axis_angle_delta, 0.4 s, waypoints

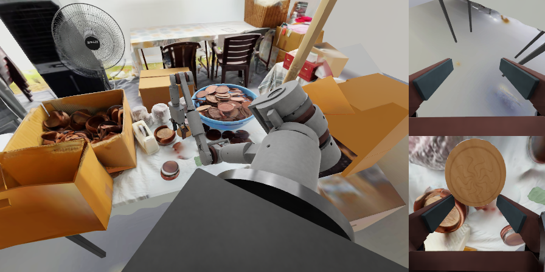R 539 -589 65, 1 -1 -100, -94 35 -1, 74. L 646 397 -81, 75 0 -66, 2 -100 2, 78. Base. Head -60 44. Camera 81 -52 727, 35 -62 -70, -87 -50 0

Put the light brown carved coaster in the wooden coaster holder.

right position: 6.3 3.4 0.2; rotation: 0.06 -0.02 -1.00 9.1; gripper: 5.9
left position: 0.0 0.0 0.0; rotation: -0.75 0.00 0.66 0.1
base: 0.0 0.0 0.1
head: 0.1 0.0
